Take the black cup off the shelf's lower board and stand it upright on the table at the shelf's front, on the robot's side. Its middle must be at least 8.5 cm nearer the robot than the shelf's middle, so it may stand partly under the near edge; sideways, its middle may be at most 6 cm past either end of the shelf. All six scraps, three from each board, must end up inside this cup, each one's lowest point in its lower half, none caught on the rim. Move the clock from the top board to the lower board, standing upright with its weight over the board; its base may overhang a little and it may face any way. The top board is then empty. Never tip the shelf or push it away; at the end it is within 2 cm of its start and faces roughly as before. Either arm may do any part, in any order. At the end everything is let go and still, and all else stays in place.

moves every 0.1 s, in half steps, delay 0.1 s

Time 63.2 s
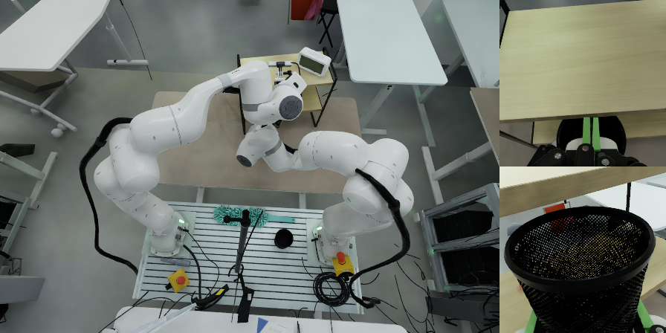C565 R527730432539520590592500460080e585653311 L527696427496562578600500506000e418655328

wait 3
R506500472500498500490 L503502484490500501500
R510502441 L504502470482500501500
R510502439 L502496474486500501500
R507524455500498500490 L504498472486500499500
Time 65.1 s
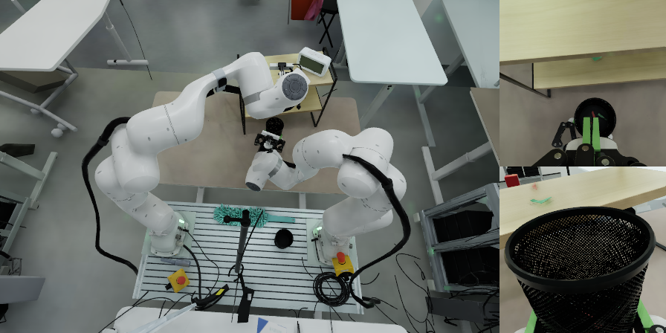C565 R531765418533523592594499466080e582657327 L528697412497582557600500505000e419656328

R496550504500498502490
R500576506
R501550510
R494528526
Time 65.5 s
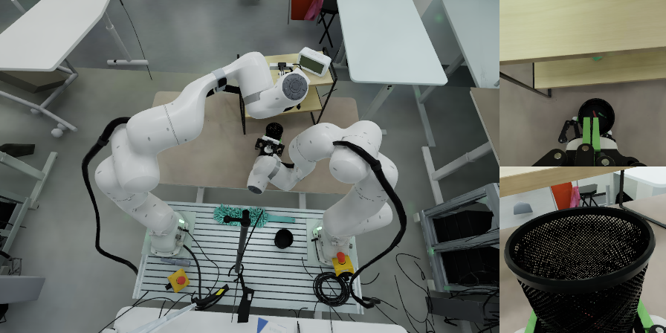C565 R532776418532524592595500467080e580662336 L528697411497582557600500505000e419656328

R490518537500498500490
R495528542
R498522526
R493506520
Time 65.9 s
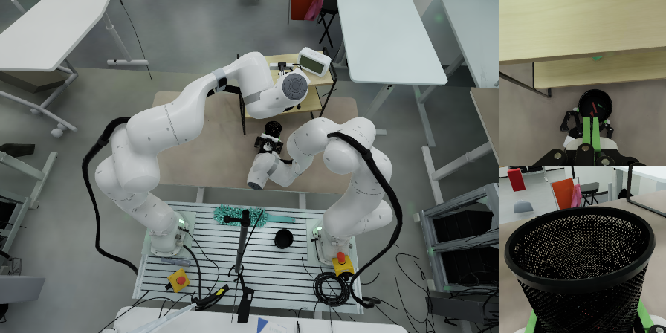C565 R531781426531525592595500468080e579667344 L528697411497582557600500505000e419656328

R495500520
R496504526e510514523
R495508520e510514525
R497504516
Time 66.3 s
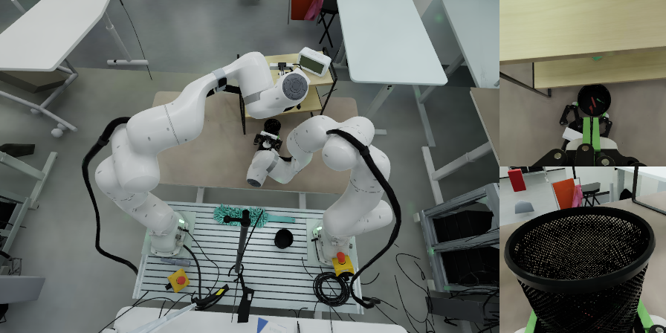C565 R530782430531524592595500468080e579668347 L528697411497582557600500505000e419656328

R497502514
R497500510
R498508506
R498514502
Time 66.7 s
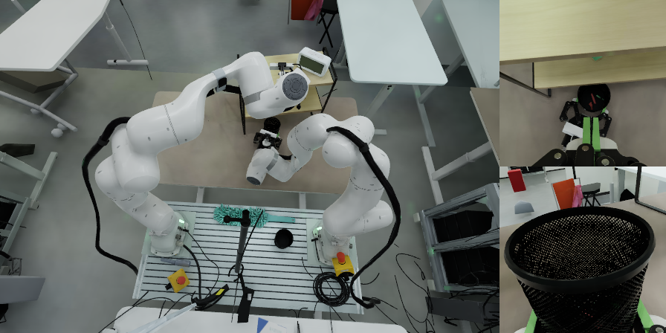C565 R530782432531524592595500468080e580670349 L528697411497582557600500505000e419656329

R498512502
R498504504e507508514
Re509506509
hold
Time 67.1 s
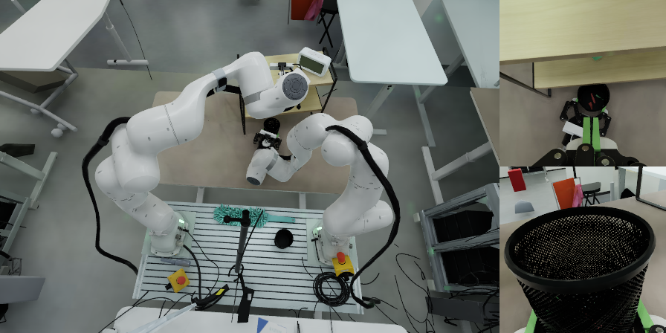C565 R530783432531524592595500468080e580671351 L528697411497582557600500505000e419656329

hold
hold
hold
hold
R500502500500500500514
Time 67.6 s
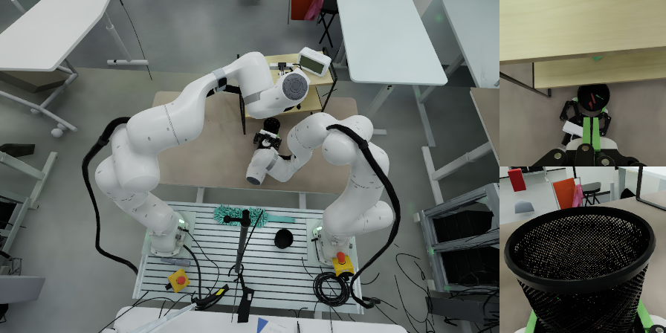C565 R530783432531524592595500468080e580671351 L528697411497582557600500505000e419656329

hold
hold
hold
hold
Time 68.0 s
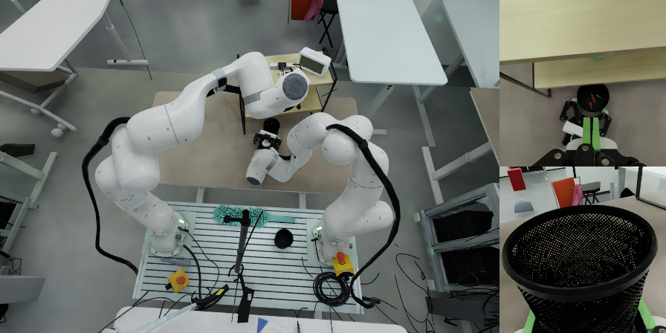C565 R530784432531524592595500468083e580671351 L528697411497582557600500505000e419656329

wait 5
R492498476
R485496455
R482488435 L499510508506498498500
R482482433 L497520514514494495500
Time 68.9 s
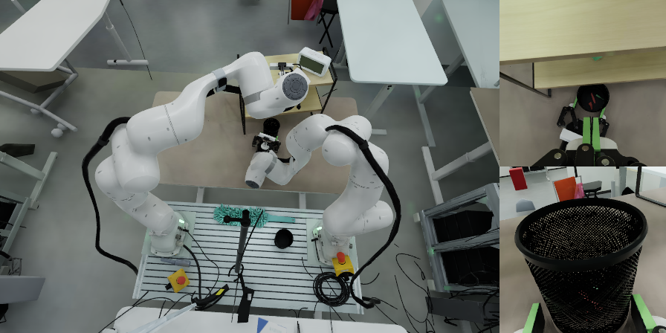C565 R527783424530524592595500469083e579670349 L528697412497581558600499506000e419655328

R484482437 L497526516516496495500
R501468448496500500500 L491528519518496495500
R517450457492500503500 L488528525520496493500
R526438462488500503500 L486536527521496491500
